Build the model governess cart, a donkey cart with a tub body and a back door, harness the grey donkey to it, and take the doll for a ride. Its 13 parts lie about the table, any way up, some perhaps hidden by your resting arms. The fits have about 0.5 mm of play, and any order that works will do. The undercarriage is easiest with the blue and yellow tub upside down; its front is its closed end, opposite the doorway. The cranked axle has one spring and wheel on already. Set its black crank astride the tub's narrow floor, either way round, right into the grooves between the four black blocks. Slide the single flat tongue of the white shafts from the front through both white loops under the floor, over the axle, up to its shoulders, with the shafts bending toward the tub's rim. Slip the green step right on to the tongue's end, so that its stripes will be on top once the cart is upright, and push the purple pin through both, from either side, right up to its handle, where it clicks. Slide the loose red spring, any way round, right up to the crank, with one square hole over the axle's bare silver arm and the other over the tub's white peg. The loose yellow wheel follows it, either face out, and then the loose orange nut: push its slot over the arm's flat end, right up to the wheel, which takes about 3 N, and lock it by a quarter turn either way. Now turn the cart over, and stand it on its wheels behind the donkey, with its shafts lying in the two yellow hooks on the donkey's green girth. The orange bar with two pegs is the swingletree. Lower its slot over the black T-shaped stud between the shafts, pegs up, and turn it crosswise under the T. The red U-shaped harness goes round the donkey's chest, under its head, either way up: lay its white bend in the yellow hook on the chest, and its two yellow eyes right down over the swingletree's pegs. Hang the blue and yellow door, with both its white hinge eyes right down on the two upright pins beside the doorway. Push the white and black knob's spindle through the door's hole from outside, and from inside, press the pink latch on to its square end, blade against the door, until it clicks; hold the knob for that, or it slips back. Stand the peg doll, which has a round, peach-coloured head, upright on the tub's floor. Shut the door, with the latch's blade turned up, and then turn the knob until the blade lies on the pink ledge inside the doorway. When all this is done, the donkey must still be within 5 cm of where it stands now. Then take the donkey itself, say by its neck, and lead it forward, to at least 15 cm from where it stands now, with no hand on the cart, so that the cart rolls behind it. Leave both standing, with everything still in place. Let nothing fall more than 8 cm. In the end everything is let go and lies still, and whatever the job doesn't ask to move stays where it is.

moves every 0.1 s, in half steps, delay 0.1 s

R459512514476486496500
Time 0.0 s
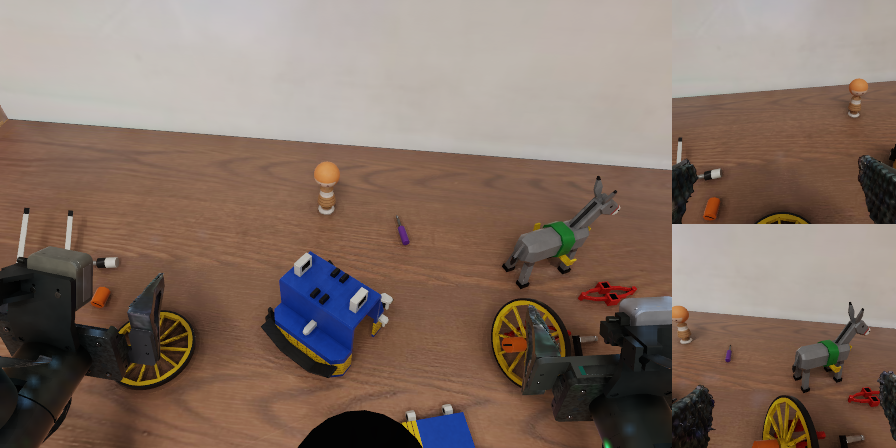C545 R566593312503508600599487498093 L445595323513514598599509486092

R417522530453472491500
R392518541438464486500
R396498545442466482500
R396494549446466479495
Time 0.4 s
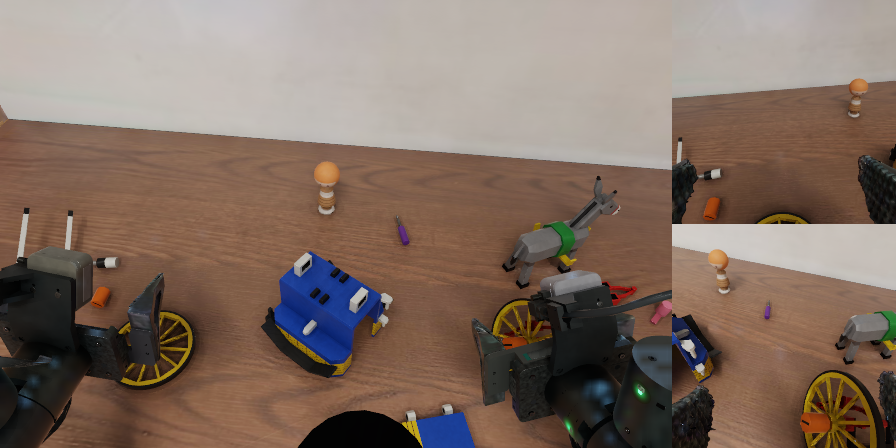C545 R551601316486540591597485522093 L445595323513514598599509486092

R393494551448464479495
R387494552450460479495
R379494552450456481500
R372496551450452481500
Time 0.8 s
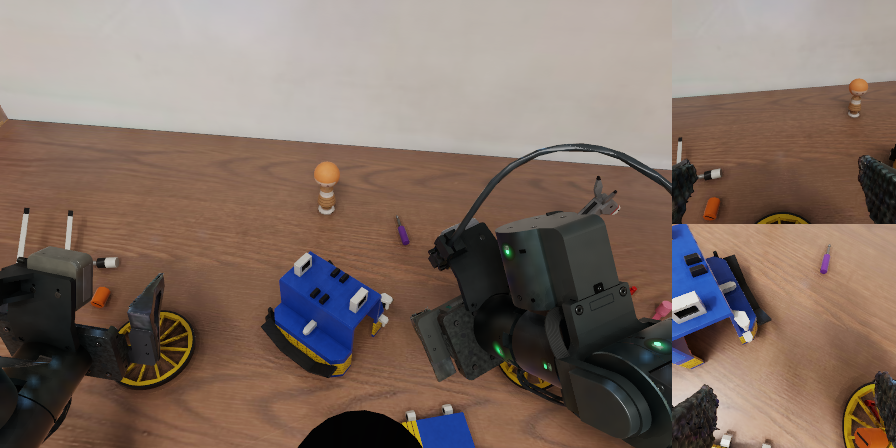C545 R535606323479575563587485546087 L445595323513514598599509486092

R367492554450450483500
R365496554450450481500
R363500554452448481500
R402494542473462493500
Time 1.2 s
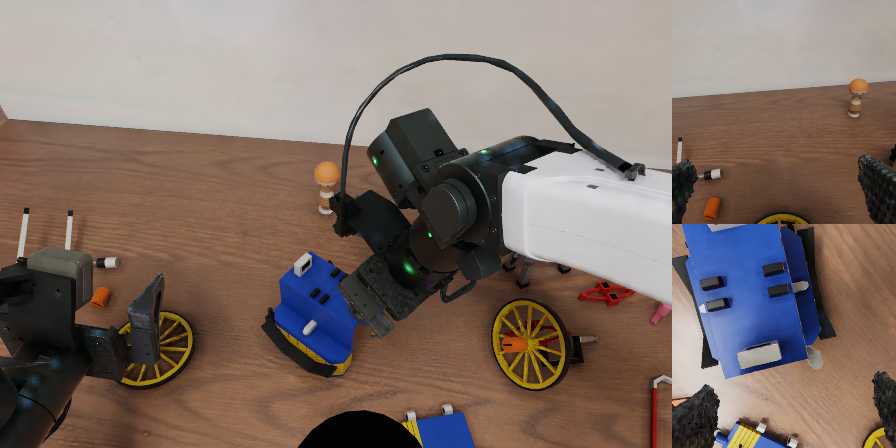C545 R516609330482595525572495570086 L445595323513514598599509486092

R441490528494478503500
R475484511501490506500
R483484510503494506500
R485488510502496504500
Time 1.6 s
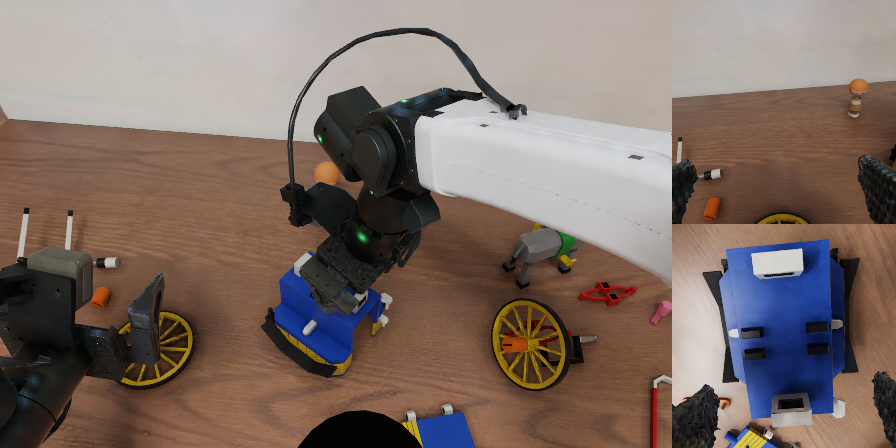C545 R508610333482597515563500578086 L445595323513514598599509486092

R487490507
R488492505
R494500501
R496502500
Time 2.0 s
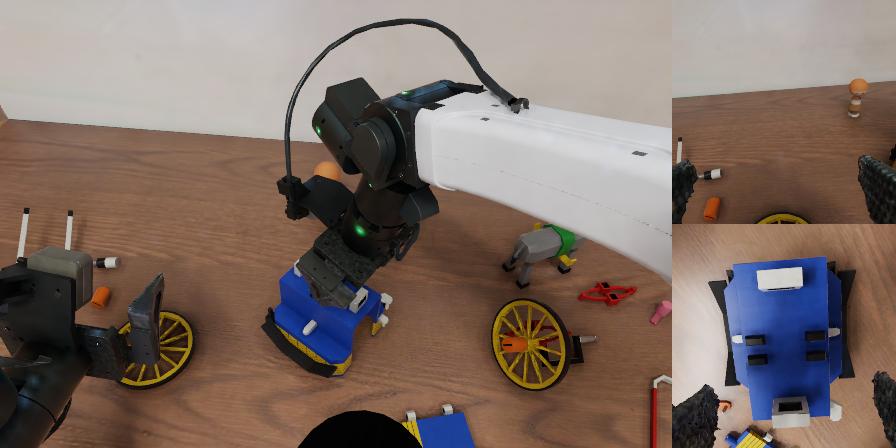C545 R506608334480597516562500578086 L445595323513514598599509486092

hold
hold
hold
hold
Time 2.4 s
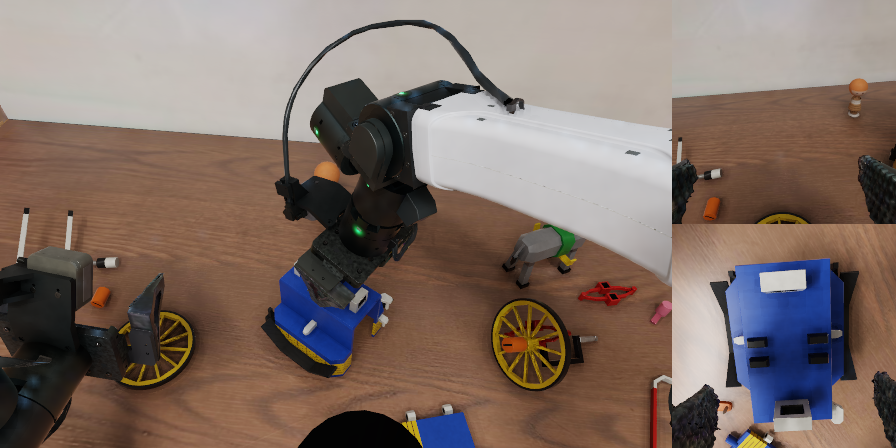C545 R506609334480597515562500579086 L445595323513514598599509486092

hold
R492520505
R487538507
R487538507
R494546499
R498548498
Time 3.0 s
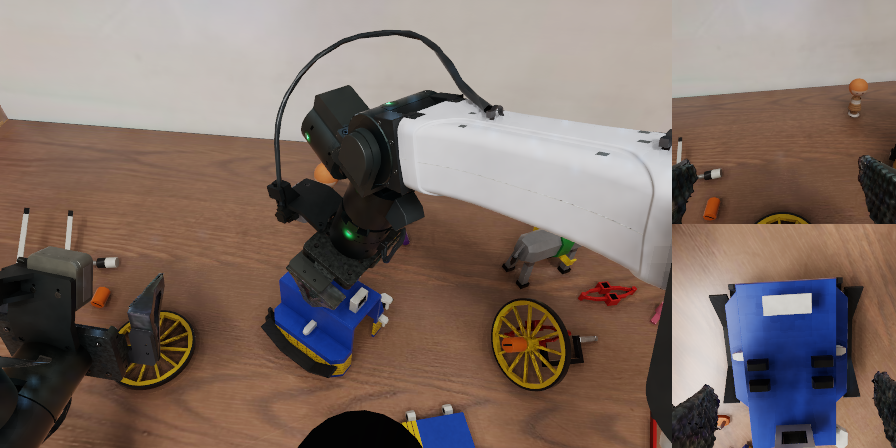C545 R503611336479596516561500579086 L445595323513514598599509486092

R502548496
R505550491494502497500
R505544491496502496500
R505540491496504498500
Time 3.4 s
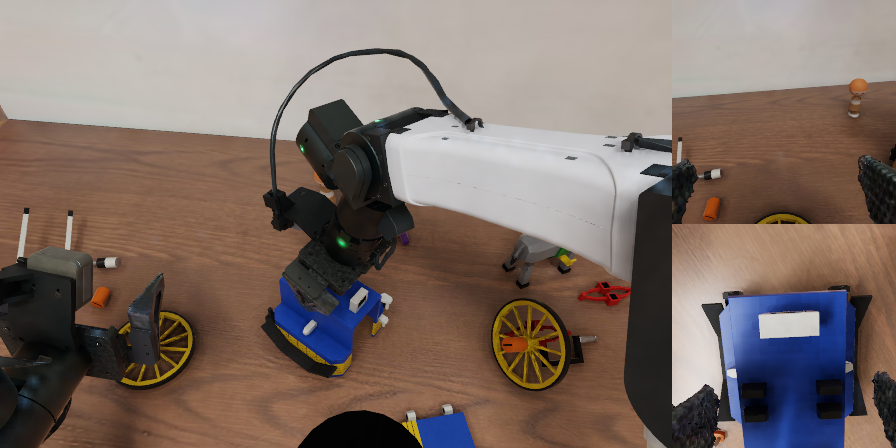C545 R501616337479596517560499580086 L445595323513514598599509486092

R505538491494504497500
R509532489494504497500
R507532491496504496500
R505532491
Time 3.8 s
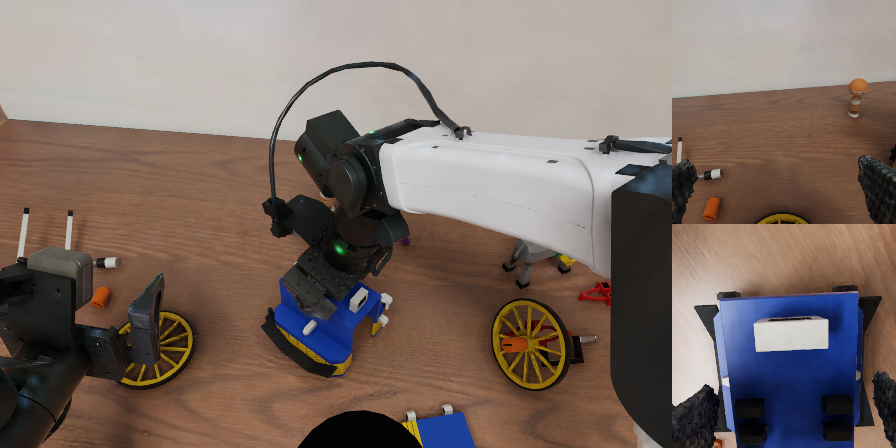C545 R501619337479596516560500580086 L445595323513514598599509486092

R507532491496504498500
R509532489494504497500
R511528489494504497500
R511524491496504496500
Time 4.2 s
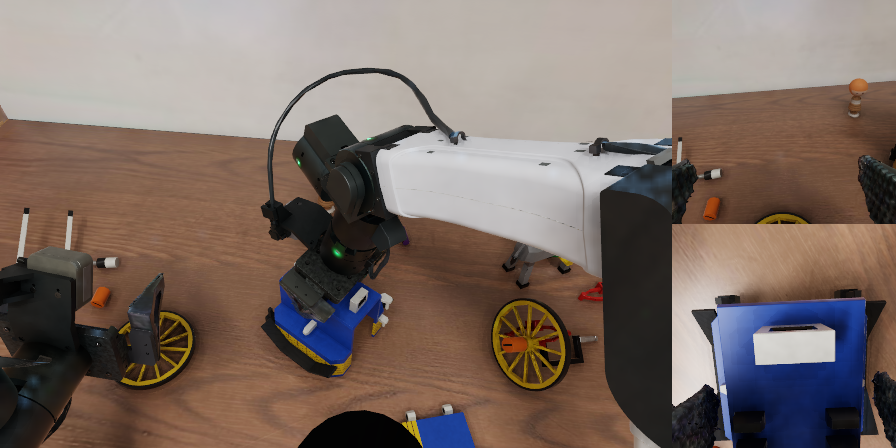C545 R500620338479596517560500580086 L445595323513514598599509486092

R509520491496504498500
R509520491
R511520489496504498460
R511520489496504496460
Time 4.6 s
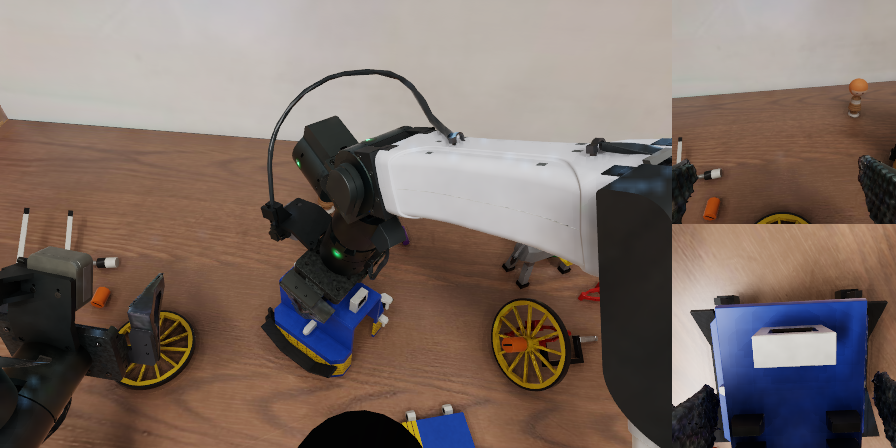C545 R500621338479596517560500580086 L445595323513514598599509486092

R509516491496504498482
R509514491496504498483
R509514491496502496482
R509514491
R509514491
R509514491
R509514493
R509514491
R509514493
R509514493
R509514491
R509514491496502496514
R509514493496502498510
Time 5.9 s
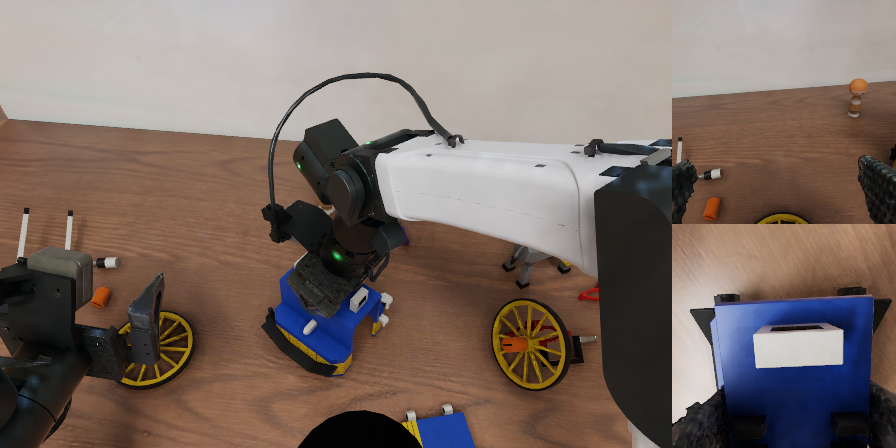C545 R501621338479596516560500580066 L445595323513514598599509486092

R509512493498502498507
R500498504
R495490509
R497490506
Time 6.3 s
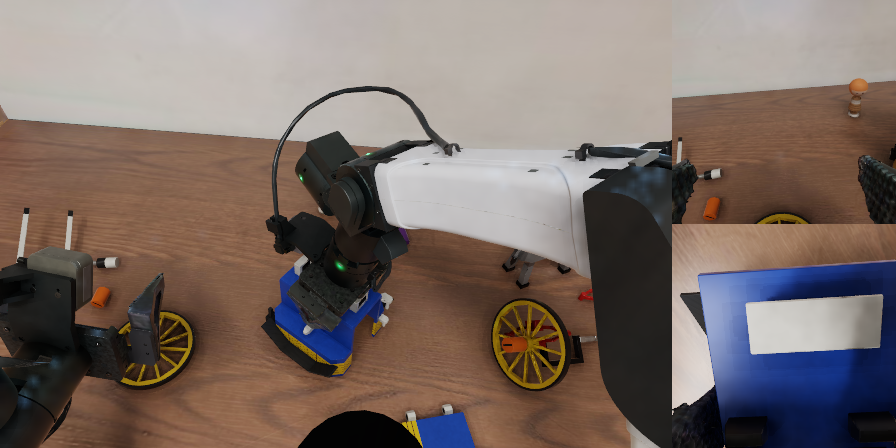C545 R502625335480597514561501579075 L445595323513514598599509486092

R497490506
R497490506
R498486504
R498482504
R502462504504500502504
R506442503
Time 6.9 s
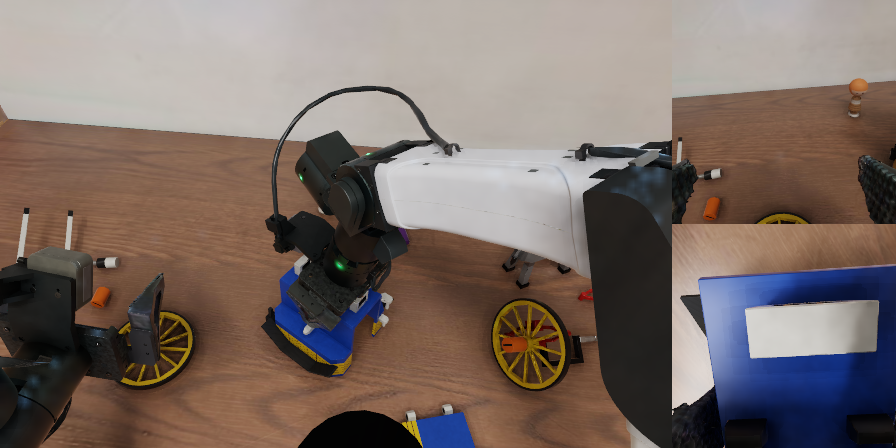C545 R502625335480597513561501579076 L445595323513514598599509486092

R507420505506500503507
R501402512511498507505
R501398512513498509500
R503402510513498509500
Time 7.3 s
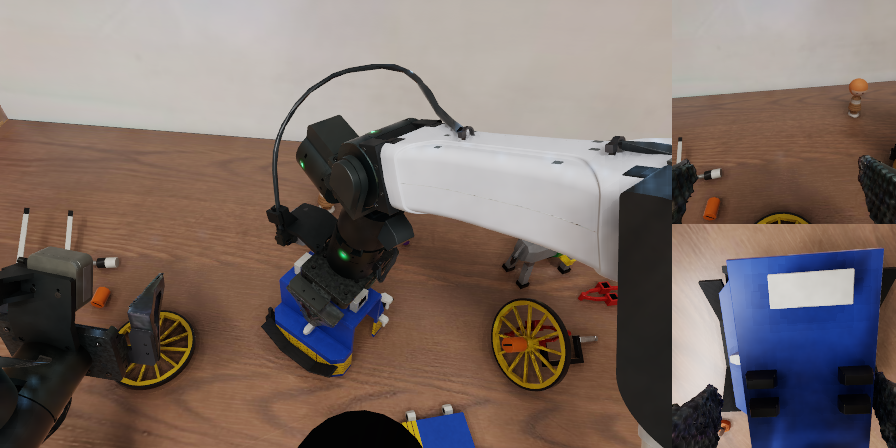C545 R503618334482598511561502579082 L445595323513514598599509486092

R503428510511498507500
R501448510509496507500
R501464508507498505500
R501470506506498503500
